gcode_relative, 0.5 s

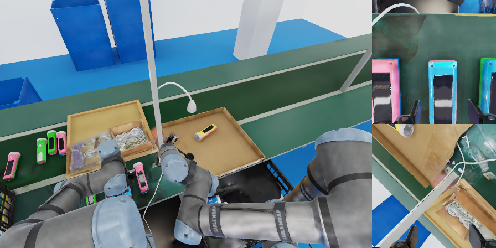R 444 87 268, 77 17 -62, -60 53 -60, 66. L 374 295 66, 6 3 -100, -36 93 1, 60. Camera -98 24 962, 70 -4 -72, -4 -100 1

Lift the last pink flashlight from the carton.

T1 G91 G1 X72.7 Y-32.4 Z-44.4 A9.5 B4.1 C-24.7 S65.9
T2 G91 G1 X-0.3 Y-0.1 Z-0.1 A0.0 B0.1 C0.0 S59.9
